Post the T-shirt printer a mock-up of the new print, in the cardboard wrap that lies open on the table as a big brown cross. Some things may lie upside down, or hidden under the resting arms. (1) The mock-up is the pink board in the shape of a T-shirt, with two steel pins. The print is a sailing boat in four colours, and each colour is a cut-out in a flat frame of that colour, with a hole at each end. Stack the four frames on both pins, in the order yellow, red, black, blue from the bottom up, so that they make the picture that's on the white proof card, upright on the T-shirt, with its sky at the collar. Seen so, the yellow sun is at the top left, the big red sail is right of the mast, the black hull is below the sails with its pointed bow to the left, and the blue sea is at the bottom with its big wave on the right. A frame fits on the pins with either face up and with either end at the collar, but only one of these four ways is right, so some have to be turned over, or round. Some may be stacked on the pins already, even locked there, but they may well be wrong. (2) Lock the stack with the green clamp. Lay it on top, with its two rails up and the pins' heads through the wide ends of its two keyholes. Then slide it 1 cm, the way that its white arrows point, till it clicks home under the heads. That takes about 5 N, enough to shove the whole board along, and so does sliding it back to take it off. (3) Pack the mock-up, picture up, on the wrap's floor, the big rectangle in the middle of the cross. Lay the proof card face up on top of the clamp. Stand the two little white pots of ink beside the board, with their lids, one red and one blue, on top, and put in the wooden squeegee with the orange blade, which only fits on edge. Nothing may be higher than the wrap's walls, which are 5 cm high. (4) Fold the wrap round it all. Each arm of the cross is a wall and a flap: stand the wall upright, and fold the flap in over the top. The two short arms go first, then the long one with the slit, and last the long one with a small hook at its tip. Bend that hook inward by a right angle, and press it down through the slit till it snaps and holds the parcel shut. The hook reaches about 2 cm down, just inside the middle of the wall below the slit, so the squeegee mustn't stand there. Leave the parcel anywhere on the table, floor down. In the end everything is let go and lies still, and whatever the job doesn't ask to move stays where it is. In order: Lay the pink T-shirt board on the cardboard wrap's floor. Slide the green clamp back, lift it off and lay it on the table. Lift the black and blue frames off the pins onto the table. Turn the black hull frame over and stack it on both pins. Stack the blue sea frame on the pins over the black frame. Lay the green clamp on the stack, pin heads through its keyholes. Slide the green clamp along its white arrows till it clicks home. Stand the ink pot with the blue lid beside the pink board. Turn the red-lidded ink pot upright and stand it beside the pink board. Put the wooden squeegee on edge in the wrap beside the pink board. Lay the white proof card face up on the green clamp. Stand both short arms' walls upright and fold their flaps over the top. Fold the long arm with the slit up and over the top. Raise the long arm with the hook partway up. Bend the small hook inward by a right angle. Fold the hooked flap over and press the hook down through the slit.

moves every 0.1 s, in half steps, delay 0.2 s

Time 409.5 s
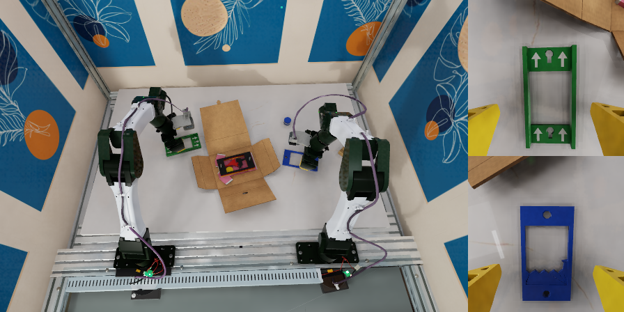C560 R562729381467594508523500597091 L441728403533594512529502404092

hold
hold
hold
hold
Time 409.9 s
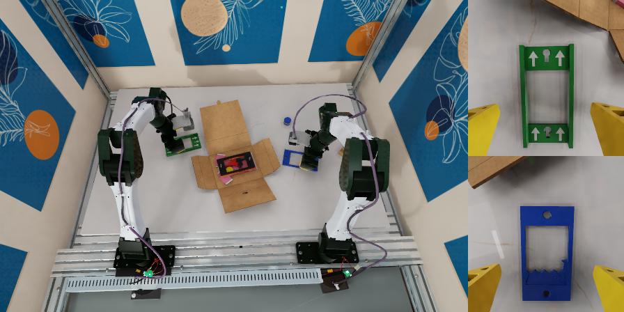C560 R562729381467594508523500597091 L441728402533594510529500404092

R499516498
R496528498
R495538496500498500500
R496538490
R498538485
R497534488
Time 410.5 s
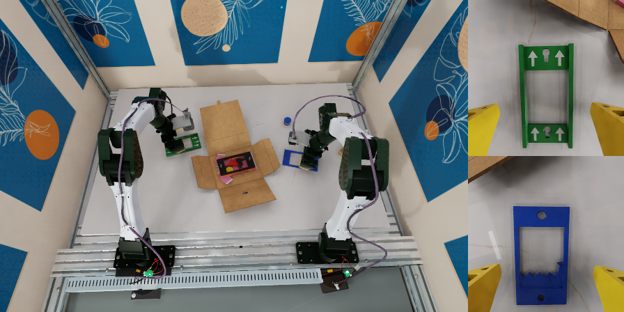C560 R563732383467594510523498597091 L441728402533594510529500404092

R498534485
R498532485
R497532483
R497532483
